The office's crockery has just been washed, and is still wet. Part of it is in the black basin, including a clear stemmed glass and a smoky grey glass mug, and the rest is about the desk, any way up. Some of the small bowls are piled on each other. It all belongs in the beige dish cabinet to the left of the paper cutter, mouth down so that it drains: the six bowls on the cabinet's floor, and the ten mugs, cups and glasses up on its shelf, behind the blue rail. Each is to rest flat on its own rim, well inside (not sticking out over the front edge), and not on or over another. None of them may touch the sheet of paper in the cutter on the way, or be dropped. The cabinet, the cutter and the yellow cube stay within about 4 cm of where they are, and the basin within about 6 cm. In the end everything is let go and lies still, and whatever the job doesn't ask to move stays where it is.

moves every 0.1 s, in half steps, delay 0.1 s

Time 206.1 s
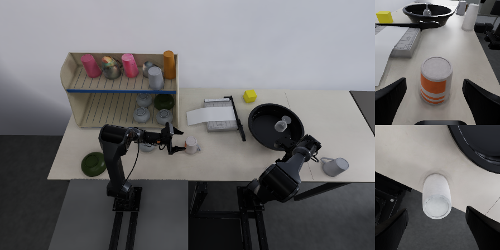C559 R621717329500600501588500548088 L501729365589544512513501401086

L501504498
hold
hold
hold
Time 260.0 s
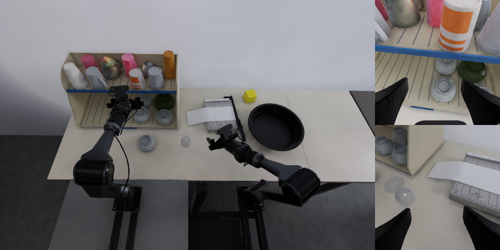C559 R540718368458562566586504551080 L430690402487561578599505512081

R556462502498516499500 L582532473498528496500
R556464502498516499500 L581532471498528496500
R557464500498516499500 L580532469500528497500
R557464500498518499500 L581534468500528497500
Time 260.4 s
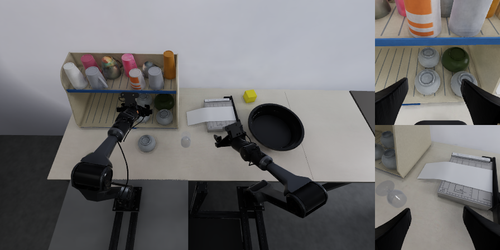C559 R550712368465563569591505542080 L444696397502562578600504494081

R557462500500516497500 L579532467500528497500
R557462500500518497500 L579532467500528497500
R558462498500518497500 L579532464500528497500
R558462496500518497500 L579532464500528497500
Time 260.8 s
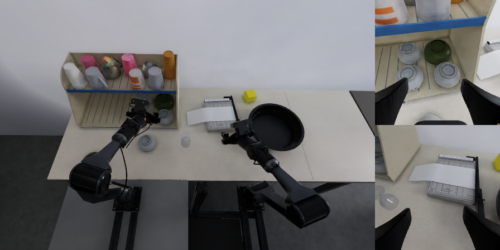C559 R558706368472564571594504534080 L457701392515562577598504478081

R558462496501518498500 L579534464500528497500
R558462496500518497500 L578534465498528496500
R556462494500518497500 L578536465497528498500
R556460494500518497500 L576538464498528499500
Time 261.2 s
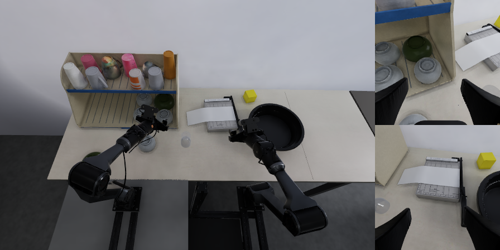C559 R567700368480565574597503524080 L470705386528562574593503463081

R556460494500518497500 L577542463497528498500
R556462492500518497500 L576542461497528498500
R554462490501518498500 L577540460497528498500
R552464491501518498500 L571536461498526499500
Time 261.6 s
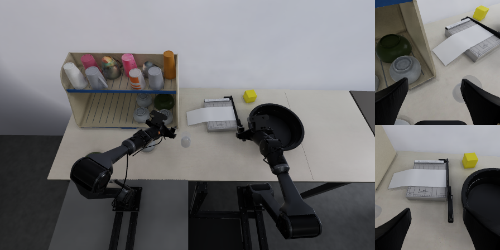C559 R576694367488565575599502514080 L482711380540562568586502448081

R544468490501516498500 L561534465497522500500
R536472492500514497500 L550530470499518502500
R525480493501508498500 L530522480497510500500
R522484494500508500500 L525520483497508500500
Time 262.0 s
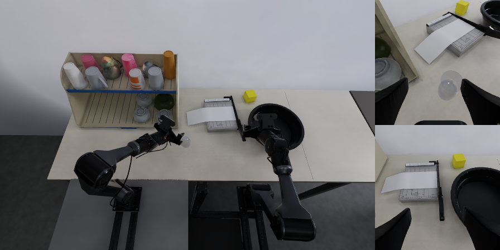C559 R582690366494565575600501507080 L492714374548561562578502437081

R522484494501508498500 L521520485497508500500
R519484494501508498500 L522520484497508500500
R518486496501506498500 L519520484497506500500
R518486496500506500500 L518520486497506500500
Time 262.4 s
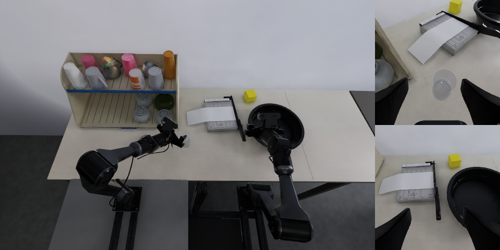C559 R585688365497566575600501503080 L495716372551561560575502434081

R516488495501506498500 L517518487497506500500
R514488495 L516518489
R514490495501506498500 L516518489497506500500
R512490497 L510516490
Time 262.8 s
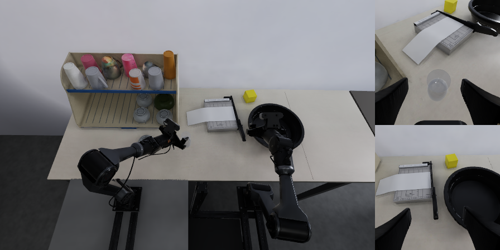C559 R587687365499566575600500502080 L497717371553561559573502432081

R508492499 L505514494
R507494498 L504512495
R507494498 L502512497
R507494498 L502512497
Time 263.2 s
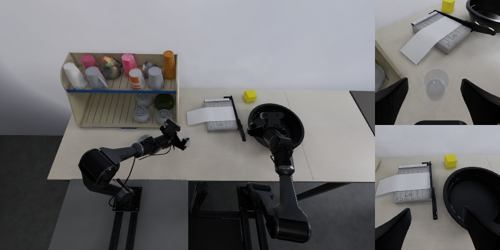C559 R587686365499566575600500501080 L498717370554561558572502431081

R507494498 L502512497
R506496499 L501510496
R504498498 L500506497
hold
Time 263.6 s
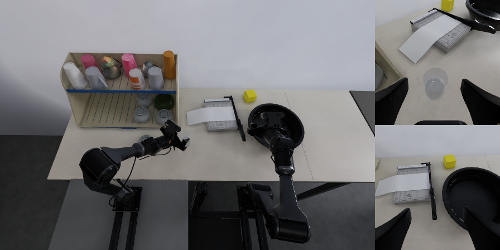C559 R588686365500566575600500500080 L499718369554562557572502430081

hold
hold
hold
L508512509
L518524516
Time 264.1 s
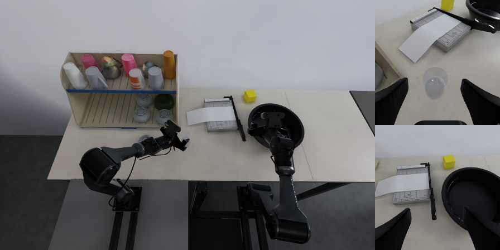C559 R588685364501565576600499499080 L499719369554562557572501430081

L523534522
L527532527501502498500
L527526530
L526524529
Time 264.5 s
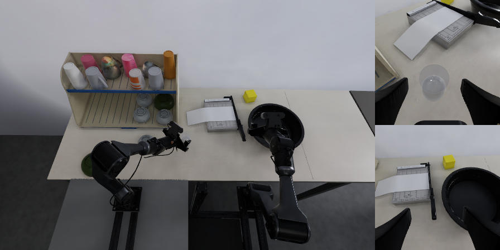C559 R588685364501565576600499499080 L501726371554564555572500430081

L520518527
L517514525
L512508521
L510504520
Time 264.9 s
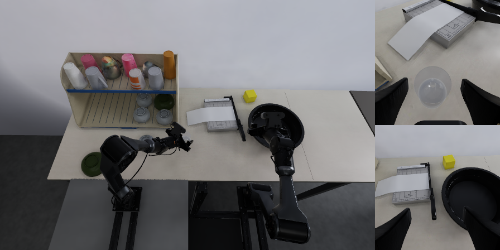C559 R588685364501565576600499499080 L504732374555564554571500429081

L508498516
L505494514
L504490511
L504490511
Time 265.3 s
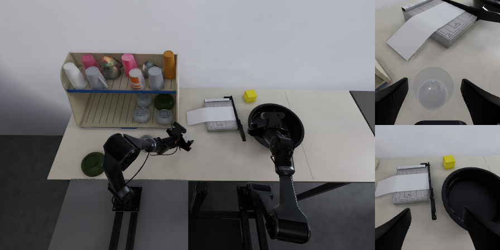C559 R588685364501565576600499499080 L505733375555563555571500429081

L504490511504498498460
L504490511504498498460
L504492508503500500460
L502494504501500498460
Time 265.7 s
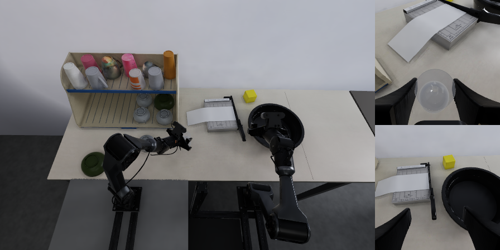C559 R588685364501565576600499499080 L505733375555563556571500430053

L503494502501500498460
L502496501501500498460
L502478501
L502458501
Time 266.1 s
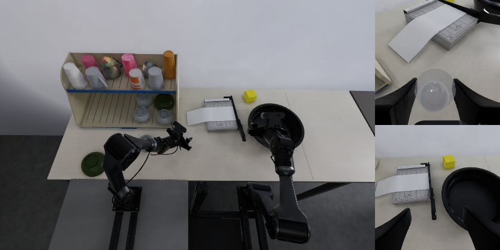C559 R588685364501565576600499499080 L505732376555563556571500430053

L500438500
L500426500503500500490
L498446499
L498472499
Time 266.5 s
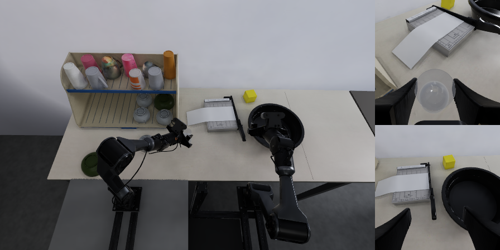C559 R588685364501565576600499499080 L506724376555562557571501430053

L498490496
L498496496
L500494497
L500494497
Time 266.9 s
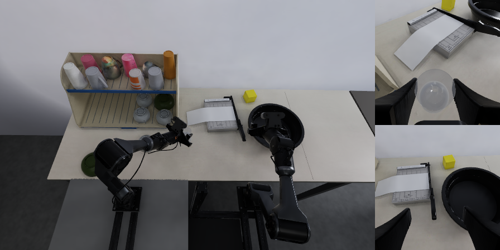C559 R588685364501565576600499499080 L505722376554562557572501430053

L500494497
hold
hold
hold
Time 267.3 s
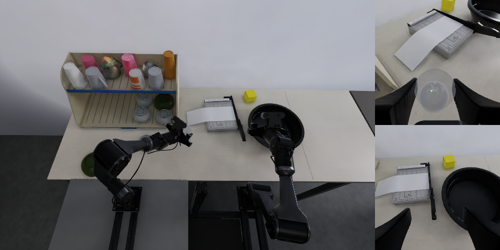C559 R588685364501565576600499499080 L505721376555562557572501430053

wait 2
L484488508500494500490
L469476519499488502490
L450462528499482504490
L438452536499478504490
